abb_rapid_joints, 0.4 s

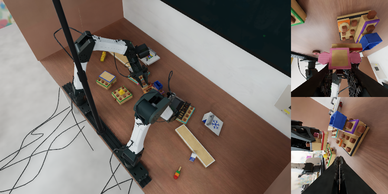R joints 8 111 43 19 -62 22, 338 -53 65, 19 91 -36, 31 -41 -86, 0. L joints -16 107 78 -50 39 -96, 333 42 130, -3 -65 -76, 97 -20 13, 31. Camera -168 -549 1070, 38 44 -81, 76 -65 0
T_ROB_R: MoveAbsJ [7.5,111.3,42.7,19.2,-62.2,22.1], vmax, fine, tool0;
T_ROB_R: g_MoveTo 0.0;
T_ROB_L: MoveAbsJ [-16.3,107.3,77.9,-49.7,38.6,-96.3], vmax, fine, tool0;
T_ROB_L: g_MoveTo 30.9;

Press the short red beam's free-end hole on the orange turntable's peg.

T_ROB_R: MoveAbsJ [7.7,112.0,42.9,20.2,-64.4,22.6], vmax, fine, tool0;
T_ROB_L: MoveAbsJ [-14.4,108.7,74.9,-48.9,43.8,-101.0], vmax, fine, tool0;
T_ROB_L: g_MoveTo 0.0;
